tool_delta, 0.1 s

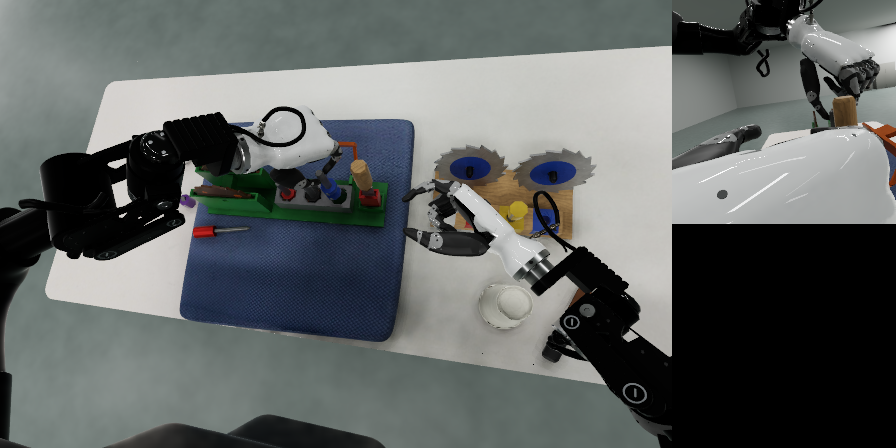R -11 525 147, -97 -23 7, 3 16 99, 40, tips -36 116 223, -29 171 204, -40 120 159, -60 125 150, -80 130 142. L -136 550 224, 23 95 -23, 75 -2 67, 11, tips 36 131 220, 33 159 207, 41 123 159, 61 128 151, 82 135 145. Camera 745, -20 95 25, 98 20 0

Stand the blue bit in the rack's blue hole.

R496502493499504506505t500501500i500500500 L498498485498496500489t500500500i500500500
